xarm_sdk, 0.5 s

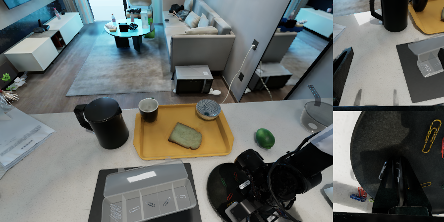R 262 -222 23, -4 -1 -100, 89 45 -4, 4. L 148 322 285, 96 -7 -26, -10 -99 -8, 101. Camera 170 37 573, 68 -1 -74, 0 -100 0
right.set_servo_cartesian([262.0, -222.4, 22.8, -177.9, -0.5, 116.9])
right.set_gripper_position(34)
left.set_servo_cartesian([148.0, 321.9, 284.6, -164.0, -74.0, -21.0])
left.set_gripper_position(850)

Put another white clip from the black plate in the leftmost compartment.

right.set_servo_cartesian([267.6, -239.0, 36.4, -177.4, 1.2, 116.8])
right.set_gripper_position(135)
left.set_servo_cartesian([147.9, 321.6, 281.6, -164.1, -74.1, -21.1])
